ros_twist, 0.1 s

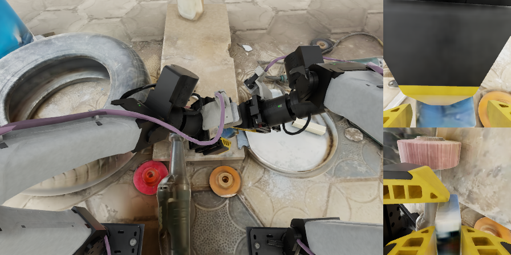R 256 -92 178, 8 74 -67, 22 -67 -71, 21. L 247 -67 168, 18 -78 -60, -98 -13 -12, 67. Camera 2 -1 625, 48 2 -88, 2 -100 -1

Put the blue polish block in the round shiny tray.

right_twist: {linear: {x: -0.027, y: -0.060, z: 0.032}, angular: {x: 0.00, y: -0.02, z: 0.13}}
right_gripper: {position: 0.015}
left_twist: {linear: {x: 0.075, y: 0.057, z: 0.074}, angular: {x: -0.04, y: 0.11, z: 0.94}}
left_gripper: {position: 0.068}
